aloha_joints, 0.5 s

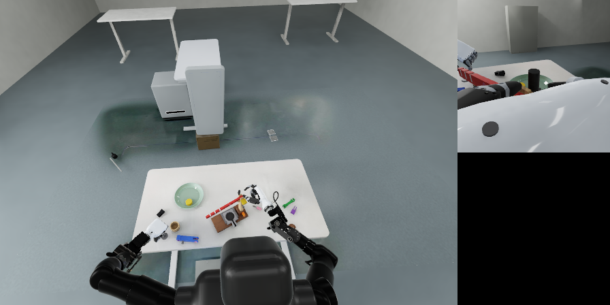R joints 36 -22 41 88 -68 -23 -18, 504 -62 233, 34 94 -1, 94 -34 1, 28, tips -26 117 186, -32 169 206, -38 125 157, -59 130 148, -79 136 140. L joints -60 64 28 -75 107 29 -7, 359 425 63, 0 0 -100, 87 -49 0, 13, tips 10 121 196, 12 169 202, 23 127 151, 45 133 146, 66 138 140. Camera -45 34 1238, 65 -2 -76, -5 -100 -2
[-1.040, 1.117, 0.482, -1.314, 1.861, 0.510, -0.129, 0.14, 0.010, 0.121, 0.196, 0.012, 0.169, 0.202, 0.023, 0.127, 0.151, 0.045, 0.133, 0.146, 0.066, 0.138, 0.140, 0.623, -0.379, 0.710, 1.542, -1.187, -0.403, -0.322, 0.29, -0.026, 0.117, 0.186, -0.032, 0.169, 0.206, -0.038, 0.125, 0.157, -0.059, 0.130, 0.148, -0.079, 0.136, 0.140]

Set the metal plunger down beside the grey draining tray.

[-1.036, 1.118, 0.464, -1.311, 1.867, 0.510, -0.134, 0.00, 0.010, 0.121, 0.196, 0.012, 0.169, 0.202, 0.023, 0.127, 0.151, 0.045, 0.133, 0.146, 0.066, 0.138, 0.140, 0.623, -0.379, 0.710, 1.542, -1.187, -0.403, -0.322, 0.34, -0.026, 0.117, 0.185, -0.032, 0.168, 0.206, -0.038, 0.125, 0.157, -0.059, 0.130, 0.148, -0.079, 0.136, 0.140]
